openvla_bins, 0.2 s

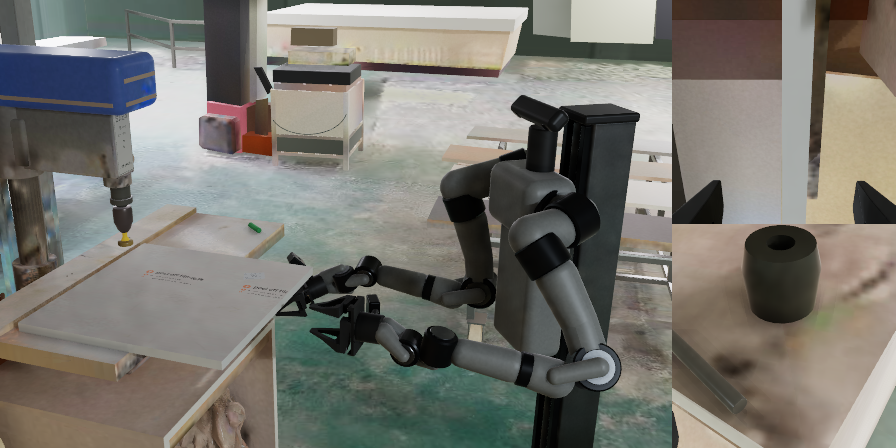R -153 206 2003, -91 40 -10, -24 -33 91, 83. L -40 187 1537, -94 -11 33, 0 94 34, 49. Base. Camera 718, 0 -94 -34

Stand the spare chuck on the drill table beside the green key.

125 130 129 128 129 128 238 128 128 128 128 128 128 140 128 128 128
